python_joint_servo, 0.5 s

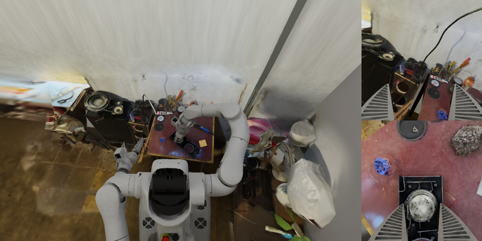R joints 50 -23 -128 -96 125 -41 -23, 465 -31 47, 12 13 -98, 73 -68 0, 65. L joints 123 -14 -13 -167 -25 30 -9, 344 258 235, 92 -3 -39, 11 -94 33, 116. Camera -187 -36 1349, 53 0 -85, 0 -100 1
right.servo_j([0.876, -0.396, -2.235, -1.674, 2.180, -0.722, -0.398])
right.gripper.move(0.065)
left.servo_j([2.153, -0.238, -0.231, -2.915, -0.430, 0.529, -0.155])
left.gripper.move(0.116)

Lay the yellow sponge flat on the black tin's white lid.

right.servo_j([0.992, -0.555, -2.242, -1.862, 2.288, -0.691, -0.525])
right.gripper.move(0.066)
left.gripper.move(0.118)
